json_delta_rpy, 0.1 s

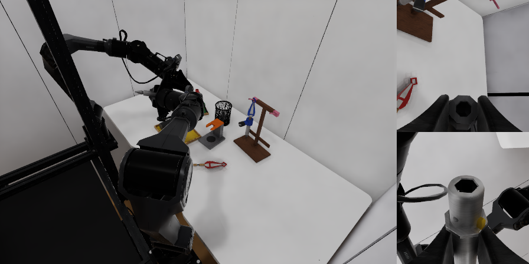R 168 49 330, -1 96 -29, -40 -27 -87, 18. L 305 55 305, 46 -75 -48, -7 -57 82, 20. Camera -83 -512 696, 46 59 -67, 79 -61 0

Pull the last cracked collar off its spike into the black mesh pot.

{"right": {"grip": 0.00}, "left": {"position": {"x": 8.5, "y": -0.2, "z": -5.2}, "rotation": {"roll": 2.1, "pitch": -1.1, "yaw": -0.2}, "grip": 0.00}}
